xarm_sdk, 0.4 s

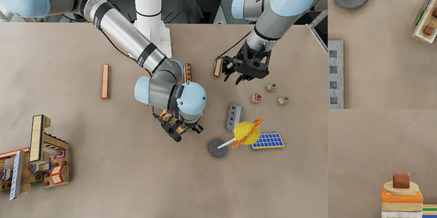R 578 155 77, -15 17 -97, -78 -63 1, 32. L 457 321 223, 0 0 -100, -40 -92 0, 42. Camera 800 5 697, -43 7 -90, 6 100 5
right.set_servo_cartesian([577.7, 154.5, 77.1, 179.7, 13.2, -51.0])
right.set_gripper_position(309)
left.set_servo_cartesian([456.5, 320.8, 222.5, 179.9, -0.3, -23.5])
left.set_gripper_position(411)

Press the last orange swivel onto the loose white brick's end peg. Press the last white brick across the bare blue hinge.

right.set_servo_cartesian([577.3, 154.0, 79.9, 179.6, 13.0, -51.1])
right.set_gripper_position(0)
left.set_servo_cartesian([456.5, 320.7, 222.5, 179.8, -0.4, -23.5])
left.set_gripper_position(409)
